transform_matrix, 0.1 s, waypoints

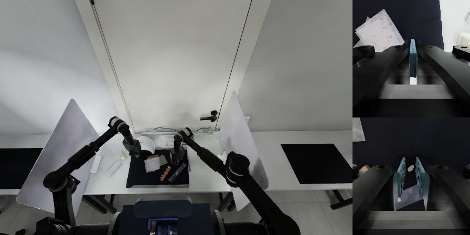R 511 -41 24, 5 2 -100, 36 -93 1, 14. L 512 239 136, 7 -2 -100, 25 97 0, 0. Camera -67 -33 1206, 66 -1 -75, -1 -100 0
right matrix: 0.932 0.360 0.054 0.511 0.359 -0.933 0.015 -0.041 0.056 0.005 -0.998 0.024; gripper: 0.014
left matrix: -0.965 0.253 0.069 0.512 0.252 0.967 -0.020 0.239 -0.072 -0.002 -0.997 0.136; gripper: 0.000

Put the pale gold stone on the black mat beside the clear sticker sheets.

right matrix: 0.974 0.219 0.063 0.510 0.219 -0.976 0.013 -0.042 0.064 0.001 -0.998 0.025; gripper: 0.017
left matrix: -0.967 0.243 0.077 0.513 0.242 0.970 -0.026 0.240 -0.081 -0.006 -0.997 0.136
